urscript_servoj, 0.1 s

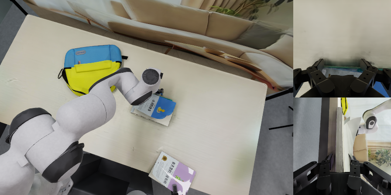R joints -97 48 -9 -145 55 92 31, 139 -383 10, 93 37 0, 0 0 100, 35. L joints -30 44 1 -97 6 146 -81, 602 -120 13, 10 1 -99, 1 -100 -1, 85. Camera 324 -178 1003, 23 7 -97, 28 -96 0
servoj([-1.6860, 0.8305, -0.1503, -2.5306, 0.9627, 1.6003, 0.5489]) # right
rq_move(149) # right
servoj([-0.5313, 0.7594, 0.0088, -1.6995, 0.0969, 2.5420, -1.4062]) # left
rq_move(0) # left

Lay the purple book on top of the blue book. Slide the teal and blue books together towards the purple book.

servoj([-1.6825, 0.8303, -0.1507, -2.5278, 0.9593, 1.6000, 0.5515]) # right
rq_move(255) # right
servoj([-0.5667, 0.6897, 0.0373, -1.8345, 0.0739, 2.6023, -1.5260]) # left
